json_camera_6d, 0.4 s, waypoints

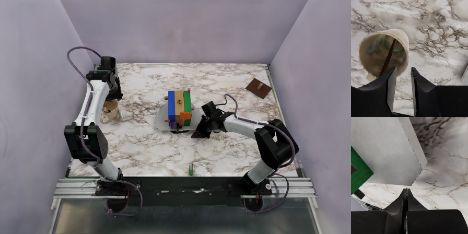R 96 95 1007, -44 24 87, 78 59 23, 0. L -289 -89 932, -17 6 98, 97 -16 17, 22. Camera 951, 1 -50 -87
{"right": {"position": [0.096, 0.095, 1.007], "rotation": [0.452, -0.773, 0.445, 0.776, 0.587, 0.231], "gripper": 0.000}, "left": {"position": [-0.289, -0.089, 0.932], "rotation": [-0.169, -0.985, 0.028, 0.972, -0.162, 0.173], "gripper": 0.022}}

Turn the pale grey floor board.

{"right": {"position": [0.095, 0.088, 1.010], "rotation": [0.455, -0.773, 0.443, 0.773, 0.589, 0.235], "gripper": 0.000}, "left": {"position": [-0.289, -0.089, 0.932], "rotation": [-0.169, -0.985, 0.028, 0.972, -0.162, 0.173], "gripper": 0.022}}
